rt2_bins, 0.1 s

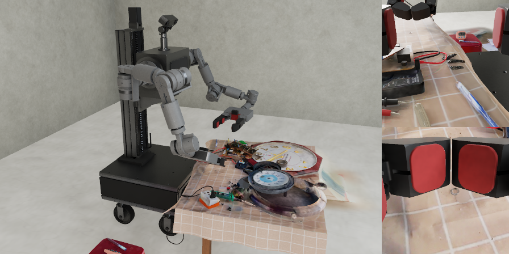R 450 -186 50, 13 85 -51, 99 -14 2, 1. L 395 162 123, -15 -99 -8, -99 15 -5, 106. Base. Camera 950 -1799 861, -35 87 -34, 93 37 0

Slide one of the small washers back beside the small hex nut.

0 127 129 124 128 130 126 255 128 128 128 128 128 128 1 128 128 128
